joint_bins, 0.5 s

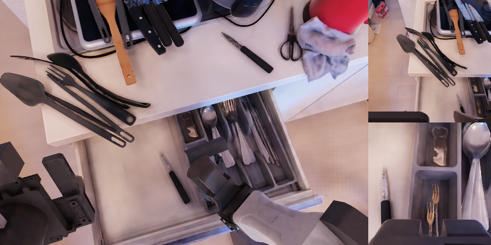R joints 31 123 45 15 9 24, 302 -29 54, 47 11 -87, 12 -99 -6, 3. L joints 0 73 71 -42 -1 -1, 335 218 395, 71 3 -70, 4 -100 0, 74. Camera 287 39 792, 25 -6 -97, -25 -97 0

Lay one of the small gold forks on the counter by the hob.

127 97 132 93 128 128 0 128 128 128 128 128 128 255
